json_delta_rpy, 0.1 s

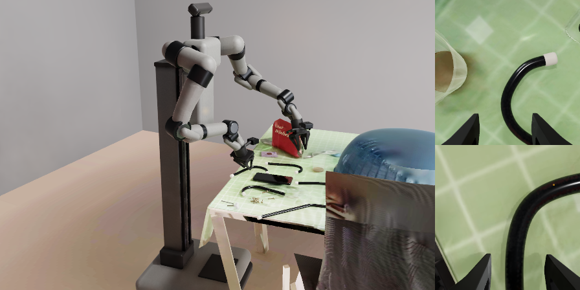R 236 89 18, 20 41 -89, 90 -43 0, 35. L 470 192 108, 31 -38 -87, -79 -62 -1, 34. Base. Camera 741 -1722 813, -32 88 -34, 94 34 0

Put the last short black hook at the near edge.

{"right": {"position": {"x": 0.7, "y": 1.1, "z": 2.8}, "rotation": {"roll": 0.3, "pitch": 0.0, "yaw": -0.1}, "grip": 0.39}, "left": {"grip": 0.40}}
